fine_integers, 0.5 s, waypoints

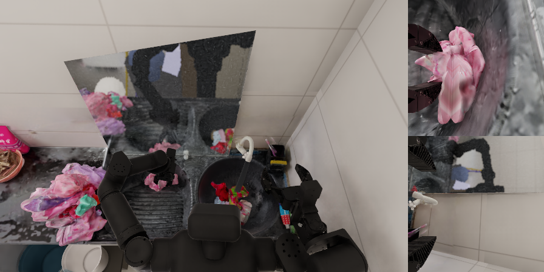R 268 -232 481, 95 12 -28, 13 -99 1, 105. L 431 254 -94, 2 27 -96, -8 -96 -28, 47. Camera -102 47 1264, 53 -2 -85, -1 -100 2
26789,-23192,48126,-24547,-1677,-18393,10520,43104,25350,-9409,-28600,1220,-161,4657

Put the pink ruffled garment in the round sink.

26789,-23191,48126,-24547,-1677,-18393,10520,41800,22882,4856,-30291,1126,-912,184
